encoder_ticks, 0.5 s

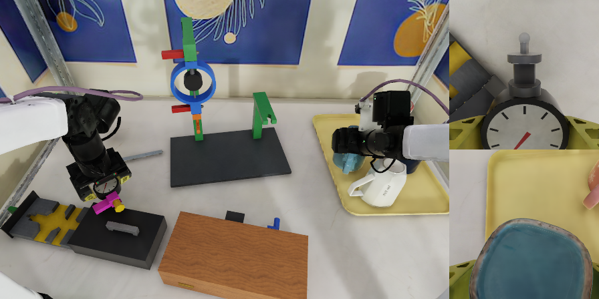R joints 0 101 57 0 1 0, 466 -315 87, 72 -3 -69, -3 -100 2, 73. L joints -8 90 63 -56 -6 -48, 297 285 87, 13 10 -99, 65 -76 1, 56. Camera -81 -9 606, 70 4 -71, 5 -100 -1
2043,3193,2700,2054,2063,2052,73,1960,3071,2768,1412,1976,1507,56

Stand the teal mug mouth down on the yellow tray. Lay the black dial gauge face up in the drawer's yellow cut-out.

2022,3209,2715,2098,2047,2054,54,2077,3017,2729,1422,1970,1444,45
